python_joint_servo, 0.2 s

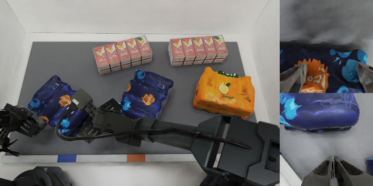R joints 64 20 18 -18 25 28, 228 141 143, 29 38 -88, 78 -62 -1, 0. L joints 33 6 57 -48 27 -69, 251 373 72, 29 -21 -94, 57 82 0, 67. Camera 5 -2 852, 42 -1 -91, 0 -100 1
right.servo_j([1.117, 0.344, 0.320, -0.307, 0.439, 0.489])
right.gripper.move(0.000)
left.servo_j([0.577, 0.097, 0.997, -0.841, 0.476, -1.202])
left.gripper.move(0.067)

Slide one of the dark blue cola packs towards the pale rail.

right.servo_j([1.164, 0.406, 0.219, -0.331, 0.470, 0.518])
left.servo_j([0.570, 0.071, 1.008, -0.810, 0.492, -1.221])
